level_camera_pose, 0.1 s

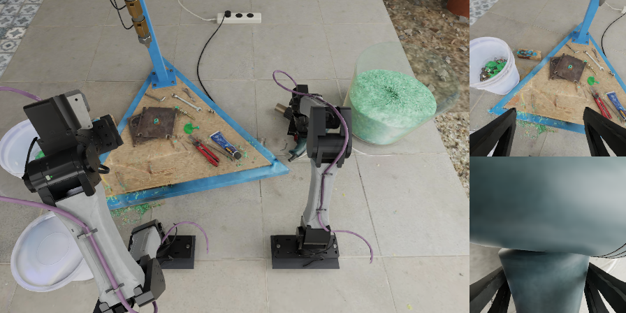R 281 910 571, 31 95 8, 91 -27 -33, 65. L -323 509 330, -30 65 69, 91 -1 41, 66. Camera 904, 0 89 46, 100 0 0
R570727393531595508591473467065 L419627332470565569591499541066

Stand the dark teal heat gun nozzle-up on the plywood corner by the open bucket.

R570725394531594510590474467024
